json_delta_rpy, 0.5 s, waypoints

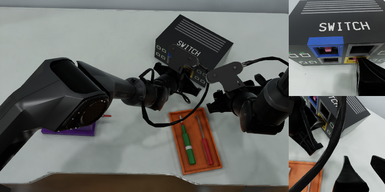R 349 -231 99, 70 -7 -71, 23 -92 32, 47. L 442 -134 42, 64 -51 -57, -62 -78 0, 0. Camera 1 0 707, 48 -1 -88, 0 -100 1

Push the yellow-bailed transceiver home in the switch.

{"right": {"position": {"x": -0.1, "y": 0.1, "z": 0.0}, "grip": 0.49}, "left": {"position": {"x": 5.3, "y": 2.9, "z": -7.4}, "rotation": {"roll": 1.0, "pitch": 1.0, "yaw": 0.5}}}
